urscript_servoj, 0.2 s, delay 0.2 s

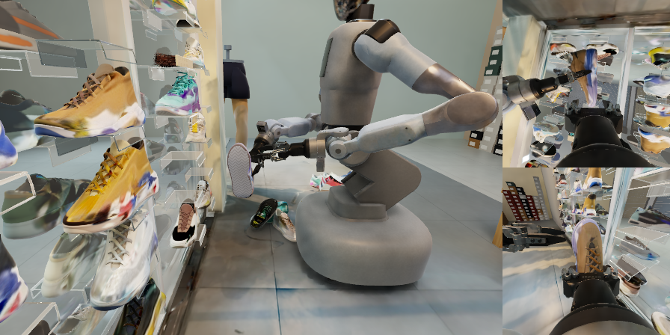R joints -51 75 -9 95 3 -26 -25, 438 156 490, 41 78 -48, 89 -46 1, 78. L joints 102 -51 -17 -122 151 16 15, 382 195 587, 97 -21 -14, 18 97 -15, 74. Camera 391 1147 831, 1 -95 -30, -100 -2 0
servoj([-0.8982, 1.3116, -0.1617, 1.6638, 0.0609, -0.4606, -0.4420]) # right
rq_move(63) # right
servoj([1.7747, -0.8968, -0.2966, -2.1210, 2.6269, 0.2877, 0.2697]) # left
rq_move(72) # left

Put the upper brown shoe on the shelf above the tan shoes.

rq_move(163) # right
servoj([1.5376, -0.9168, -0.2251, -2.0495, 2.5539, 0.1497, 0.2750]) # left
rq_move(74) # left
